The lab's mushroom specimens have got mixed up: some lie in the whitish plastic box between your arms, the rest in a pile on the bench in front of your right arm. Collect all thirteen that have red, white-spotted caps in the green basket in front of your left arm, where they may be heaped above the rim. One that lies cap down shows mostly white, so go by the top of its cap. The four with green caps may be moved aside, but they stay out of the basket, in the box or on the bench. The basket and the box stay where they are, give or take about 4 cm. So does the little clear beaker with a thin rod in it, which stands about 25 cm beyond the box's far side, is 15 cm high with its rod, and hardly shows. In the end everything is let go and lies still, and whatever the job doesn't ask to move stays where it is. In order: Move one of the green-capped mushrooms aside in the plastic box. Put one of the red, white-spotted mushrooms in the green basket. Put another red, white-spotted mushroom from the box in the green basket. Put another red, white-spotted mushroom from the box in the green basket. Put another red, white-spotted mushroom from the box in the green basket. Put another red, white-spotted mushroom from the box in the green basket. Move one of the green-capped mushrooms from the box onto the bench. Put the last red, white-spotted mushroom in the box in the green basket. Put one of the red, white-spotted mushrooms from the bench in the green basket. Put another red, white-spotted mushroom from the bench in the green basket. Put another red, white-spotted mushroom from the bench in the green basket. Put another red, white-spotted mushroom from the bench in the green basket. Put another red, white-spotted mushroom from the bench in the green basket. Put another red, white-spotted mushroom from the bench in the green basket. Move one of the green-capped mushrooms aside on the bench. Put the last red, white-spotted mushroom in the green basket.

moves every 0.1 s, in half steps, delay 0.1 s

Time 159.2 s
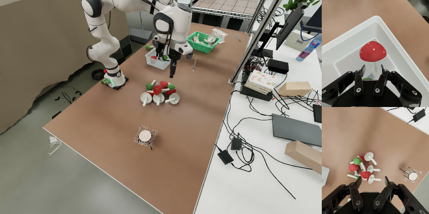C554 R512640419486599494497494400080e415553474 L485710577473596491460497592056e514568668

R522594515494446515500 L482552490
R522592515497446515500 L486536493500502500460
R522592515497446515500 L489522495500502500460
R523592513497446515500 L493510496499502502460
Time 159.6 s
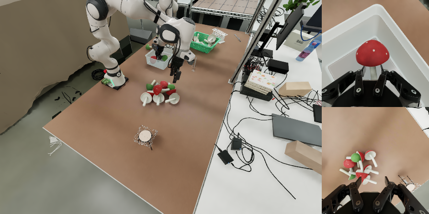C554 R515654422480597489523494403080e421556472 L483716576473596491460497592043e514571664

R523592513495446514500 L497502498497500501460
R522592515495446514500 L498500499497500501467
R522590515495446514500 L499502502500502500477
R520578513497452512500 L498480503500502500480
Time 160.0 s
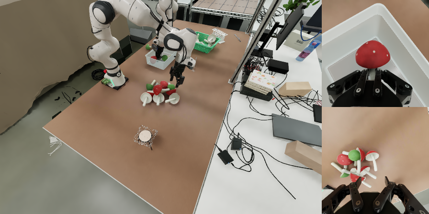C554 R518668424476595482547495412080e427560470 L483716575473596491460498591020e514572664

R518566510498460511500 L498458503500502500480
R514540505498472506500 L499430504500502500480
R510518500498482503500 L500406507
R507504497499490502500 L503390514
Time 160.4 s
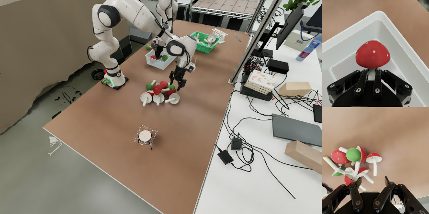C554 R519677426474594478560498420080e431562469 L482711573473596489460499592020e513569666

R507498497498492499500 L508382520
R507496497498494499500 L510394524
R507496497 L519398530507498497490
R504496498 L522400535507498497490
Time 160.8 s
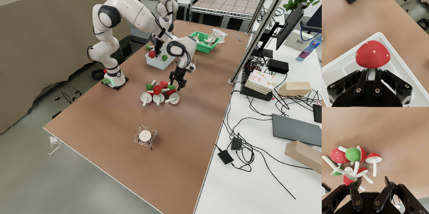C554 R520677426474594477561497421080e431563469 L481696572472595488461500592020e513563674

L527402538507498497490
L528404541507500497490
L530412542507500497490
L528422541505500496490
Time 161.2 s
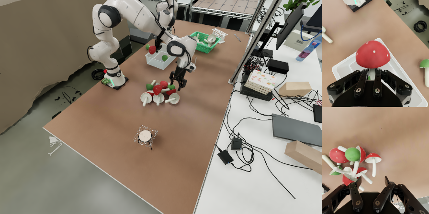C554 R520677426475594476562497422080e431563469 L483682573471595489461499592020e513559681

L526436540505498496490
L525450538507498497490
L523460537507498497490
L521468536507500497490
